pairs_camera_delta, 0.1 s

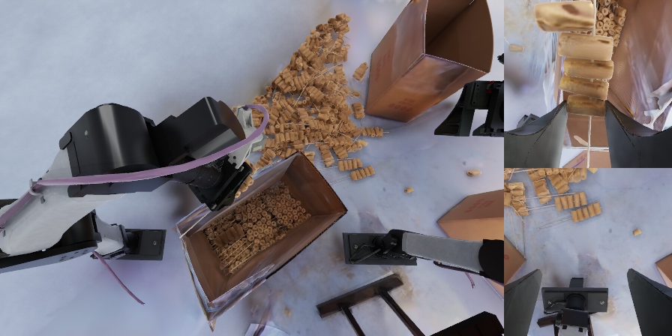R 469 -88 455, -1 -19 98, 100 2 1, 87. L -56 54 427, 42 22 88, 64 61 -46, 37. Camera 830, -1 -28 -96

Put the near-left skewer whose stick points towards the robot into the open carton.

R: position x=+0 y=+0 z=+0 | L: position x=+27 y=+22 z=+17 rotation rx=+0.1 ry=-1.8 rz=+0.4 grip=-7
